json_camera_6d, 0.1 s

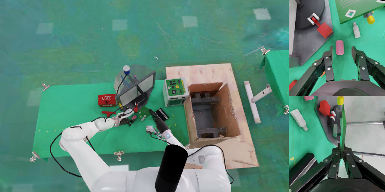R 47 115 1432, -45 -60 67, -7 -72 -69, 4. L -92 168 1452, 43 -1 90, 62 73 -29, 43. Camera 1468, -1 -38 -93
{"right": {"position": [0.047, 0.115, 1.432], "rotation": [-0.893, 0.353, -0.281, -0.068, -0.721, -0.690], "gripper": 0.004}, "left": {"position": [-0.092, 0.168, 1.452], "rotation": [0.652, -0.686, -0.322, 0.622, 0.727, -0.290], "gripper": 0.043}}

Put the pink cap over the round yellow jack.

{"right": {"position": [0.046, 0.113, 1.431], "rotation": [-0.894, 0.349, -0.280, -0.062, -0.716, -0.695], "gripper": 0.000}, "left": {"position": [-0.093, 0.166, 1.458], "rotation": [0.662, -0.694, -0.284, 0.628, 0.720, -0.296], "gripper": 0.044}}
